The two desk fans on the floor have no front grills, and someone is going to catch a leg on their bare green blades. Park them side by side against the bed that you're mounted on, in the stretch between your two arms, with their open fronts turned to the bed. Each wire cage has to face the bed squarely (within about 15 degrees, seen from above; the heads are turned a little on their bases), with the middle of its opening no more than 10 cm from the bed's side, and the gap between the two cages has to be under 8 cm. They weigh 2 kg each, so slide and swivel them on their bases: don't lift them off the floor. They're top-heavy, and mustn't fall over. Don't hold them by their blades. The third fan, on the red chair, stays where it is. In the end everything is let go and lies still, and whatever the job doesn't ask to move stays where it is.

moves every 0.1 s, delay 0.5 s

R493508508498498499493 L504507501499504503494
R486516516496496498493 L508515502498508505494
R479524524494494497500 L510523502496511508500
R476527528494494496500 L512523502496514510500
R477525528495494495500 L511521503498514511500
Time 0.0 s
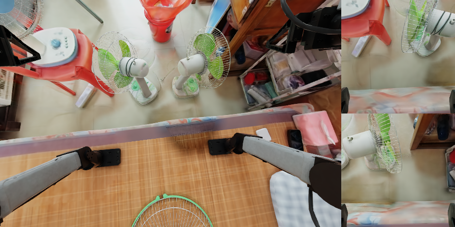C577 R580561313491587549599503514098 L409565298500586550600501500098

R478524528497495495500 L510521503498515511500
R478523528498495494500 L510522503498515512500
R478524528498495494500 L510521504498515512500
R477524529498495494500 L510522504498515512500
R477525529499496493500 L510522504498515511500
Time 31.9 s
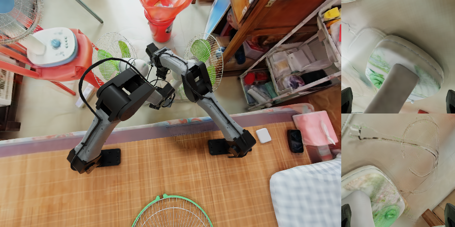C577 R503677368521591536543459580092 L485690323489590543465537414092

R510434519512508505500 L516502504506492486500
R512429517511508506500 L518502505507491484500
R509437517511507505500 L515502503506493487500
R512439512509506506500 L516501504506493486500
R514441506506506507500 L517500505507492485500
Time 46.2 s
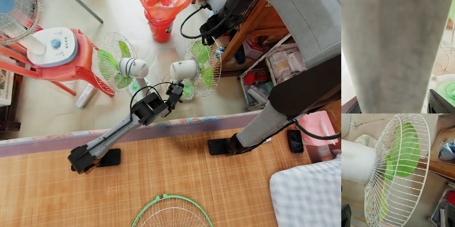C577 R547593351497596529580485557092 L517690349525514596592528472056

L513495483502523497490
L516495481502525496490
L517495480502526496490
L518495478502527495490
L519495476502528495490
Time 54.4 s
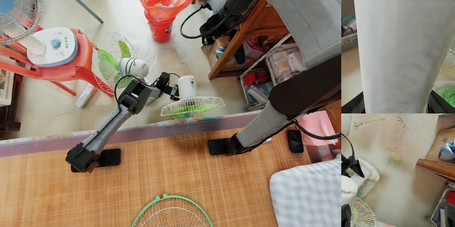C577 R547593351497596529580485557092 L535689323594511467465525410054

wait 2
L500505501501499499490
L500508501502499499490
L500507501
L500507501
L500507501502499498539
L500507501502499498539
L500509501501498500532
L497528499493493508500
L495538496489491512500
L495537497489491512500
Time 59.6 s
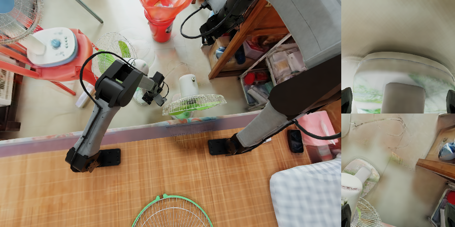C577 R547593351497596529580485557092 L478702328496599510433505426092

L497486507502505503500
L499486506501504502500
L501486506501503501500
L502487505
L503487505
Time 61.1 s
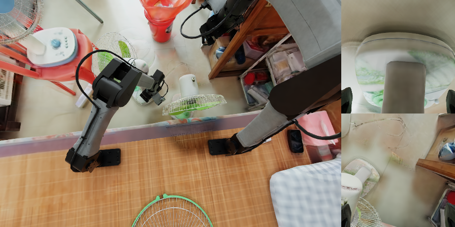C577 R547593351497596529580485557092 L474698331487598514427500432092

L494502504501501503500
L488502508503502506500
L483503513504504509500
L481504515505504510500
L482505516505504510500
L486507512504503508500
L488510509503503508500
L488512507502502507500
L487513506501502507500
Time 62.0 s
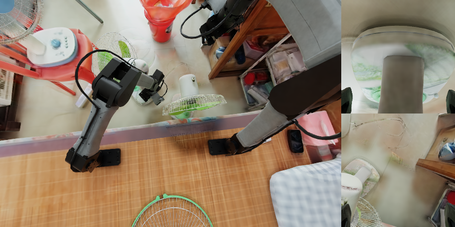C577 R547593351497596529580485557092 L472697332483597516426498433092

L487513505501502507500
L487512505501502506500
L488513504501502506500
L490513502501501505500
L493513501501501504500
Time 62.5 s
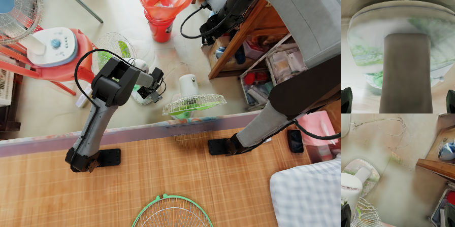C577 R547593351497596529580485557092 L469696337476595522423496436092

L494512500500500503460
L495512499500500502460
L496512499500500502460
L498512501501500501460
L498512500500500501460
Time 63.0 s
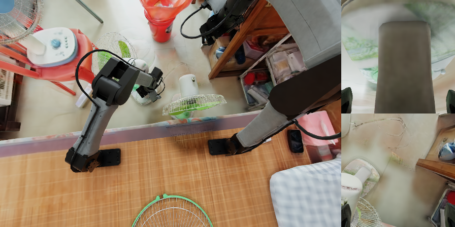C577 R547593351497596529580485557092 L466696339472593524422493438092

L498511500501500501460
L498511500
L498511500
L498511500
L498511500
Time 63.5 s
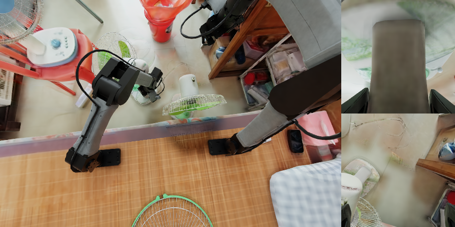C577 R547593351497596529580485557092 L465696339471593523422491438059

L498511500
L498511500
L498511500
L498511500
L498511500
L498511500
L497511500
L498511500
L498511500
L499507500
L500504500502500502490
L500502500
L499501500
L497502500
L497502501
L498503500
L498503500
L498504500
L497505501
L497505501
L497505501
L498505500
L498505500
L497504501
L497504501
L497504501
L497504501
L498504500
L498504500
L498504500
L497505501
L497504501
L499504500
L502504499501498501490
L504504498501496501490
L505504497501494501490
L509504494501490501490
L512504491500487500490
L514504487500483500490
L517504483499481498490
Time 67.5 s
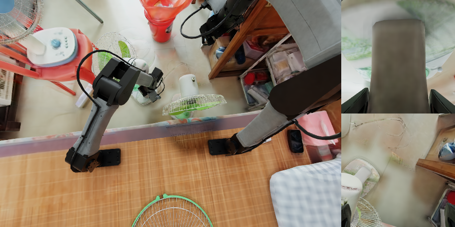C577 R547593351497596529580485557092 L465696339469592523423491437059

L518504480498478497490
L519504478498476496490
L519504476498475495490
L519504474498474495490
L519504473497473494490
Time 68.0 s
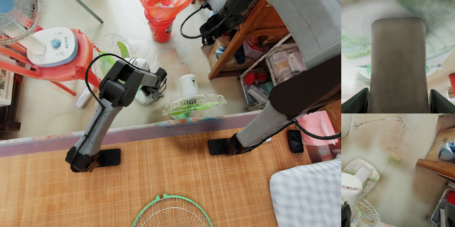C577 R547593351497596529580485557092 L468696340463590523430490429059

L519504473497472494490
L518504472497471493490
L517504472498470493490
L515504472498470492490
L514504472498469492490
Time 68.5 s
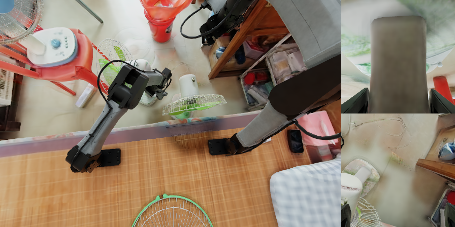C577 R547593351497596529580485557092 L471696339457589517446490417059

L513504472498468492490
L511504473499468492490
L509504475499469492490
L508504476499470492490
L508504479499473493490
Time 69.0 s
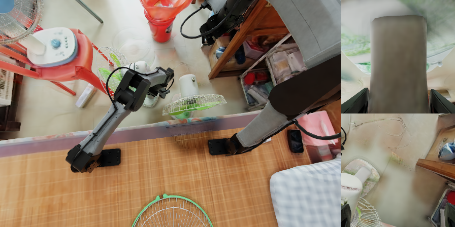C577 R547593351497596529580485557092 L471696337453588508465490407059

L509504480499476493490
L510505480498480493490
L512505481498483494490
L513505481498485494490
L513505482498486494490
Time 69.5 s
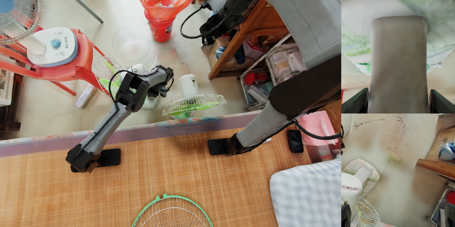C577 R547593351497596529580485557092 L470696335454589499485491401059

L513505482498487494490
L513505483498488494490
L513505484498489494490
L513505485498490494490
L512505487499491494490
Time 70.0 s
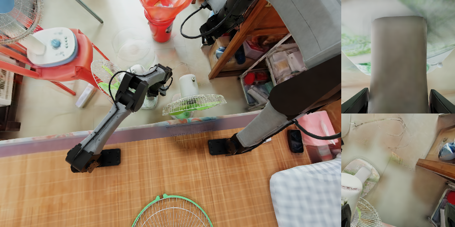C577 R547593351497596529580485557092 L469696334454589496493492401059

L511504491499493495490
L510504494499495495490
L509503497499498496490
L508503498499499496490
L507503499499500496490
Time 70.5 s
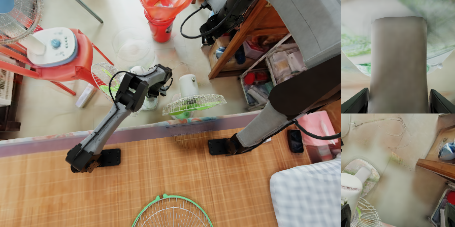C577 R547593351497596529580485557092 L469696332456589493499491400059

L507503500499501496490
L507503500499501496490
L507503500499501496490
L507503500499501496490
L506503500499501496490
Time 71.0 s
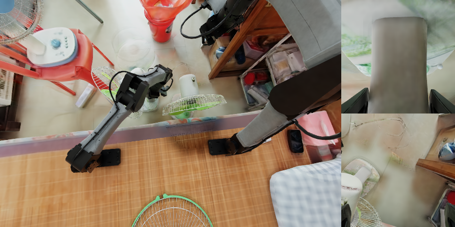C577 R547593351497596529580485557092 L470696330457590490505492400059

L506503500499501496490
L507503500499501496490
L506503500499501496490
L506503500499501496490
L506504500499500496490
L505504499499498496490
L503503498499495496490
L501503498499493496490
L497503497499488497490
L493503497499485497490
L488503497500483497490
L483503496499482498490
L479504496499481499490
L477504496499481500490
L476503496499481501490
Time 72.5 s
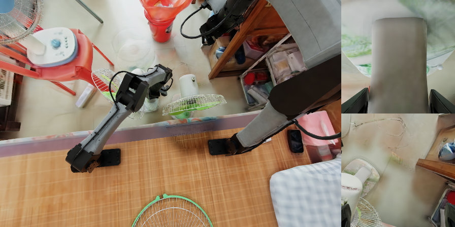C577 R547593351497596529580485557092 L470696329459590488511492401059

L474504496498483501490
L473503496498485502490
L472503496498487503490
L471503496497488503490
L472503497497491503490
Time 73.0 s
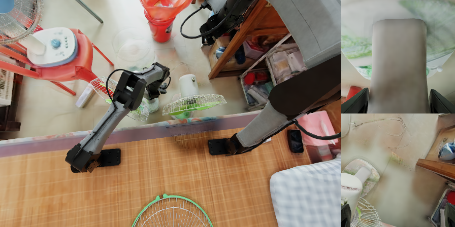C577 R547593351497596529580485557092 L469696327465592481530492405059

L472503497497493504490
L472503496497494504490
L472503497497496504490
L473503497496498505490
L474503497496499505490
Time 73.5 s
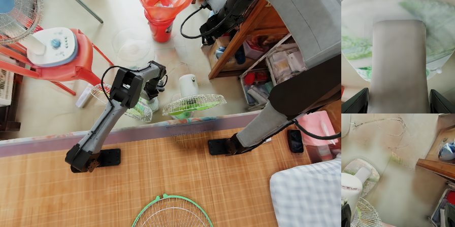C577 R547593351497596529580485557092 L467696326471593476546492412059

L474503497496500505490
L474503497496500505490
L474503497496500505490
L474503497496500505490
L474503497496500505490
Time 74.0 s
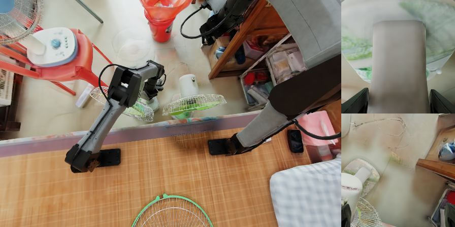C577 R547593351497596529580485557092 L466696326474593475552492415059

L474503497496500505490
L474503497496500505490
L474503497496500505490
L474503497496500505490
L474503497496500505490
L500500500500500500490
hold
L498500500
L496500502
L495500502
L495500502
L495500502
L495495502
L495491502501501501490
L495489502
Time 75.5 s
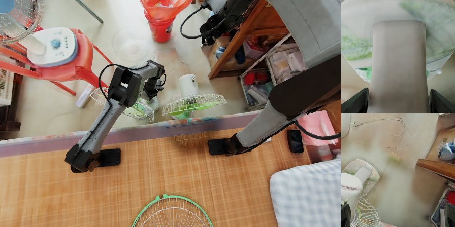C577 R547593351497596529580485557092 L466696325474593475553492416059

L495488503
L495488504501503502490
L495488504500503502490
L494489504500503502490
L494490505500503502490
L494492505500503502490
L494493505500503502490
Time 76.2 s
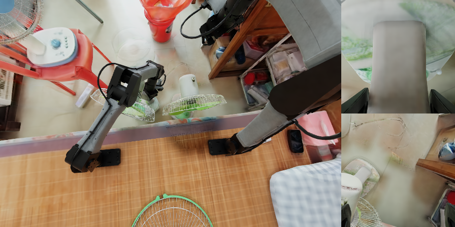C577 R547593351497596529580485557092 L466696325475593475555492417059

L495493505500503502490
L494493505500503502490
L494493505500503502490
L494493505500503502490
L495493505500503502490
L495493505500503502490
L495493504500503502490
L494493504500504502490
L495493504501504502490
L495493504500504502490
L495494504500504502490
L495494504501503502490
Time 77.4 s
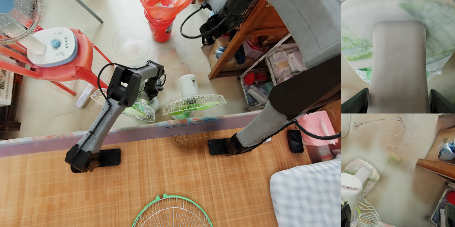C577 R547593351497596529580485557092 L466696325475593474555492417059

L495494504500503502490
L496494503500503501490
L496494503500503501490
L496494503500503501490
L496494503500503501490
L496494503500503501490
L497495502
L498495502
L498495501
L499495501
L499495501
L499495501
L499495501
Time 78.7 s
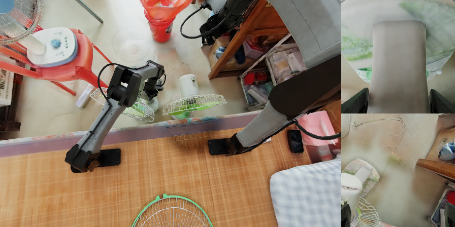C577 R547593351497596529580485557092 L466696325475593475553492416059

L499495500
L499495500
L499495501
L499496500
L500496501
L500496500
L500496501
L496497500500501501490
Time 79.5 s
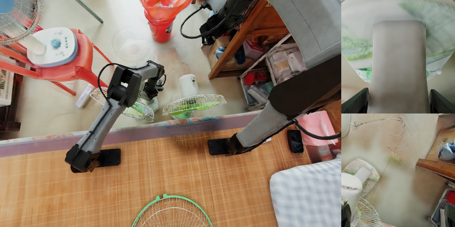C577 R547593351497596529580485557092 L466696325474593475552492415059

L492498501500502500490
L488498500500504500490
L483498500500506501490
L479499500500507501490
L477500500500507502490
L477501500500507502490
L481503501500505503490
L483503500500504503490
L484504500500504503490
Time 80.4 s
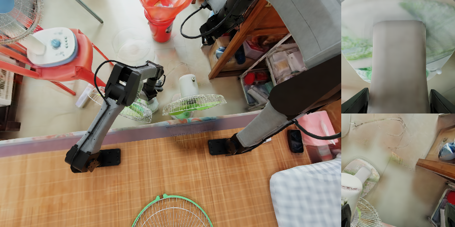C577 R547593351497596529580485557092 L465695324475594476548491413059

L484504499500504502490
L484504499501503502490
L484505500501503502490
L483505501501503503490
L486506501500502503490
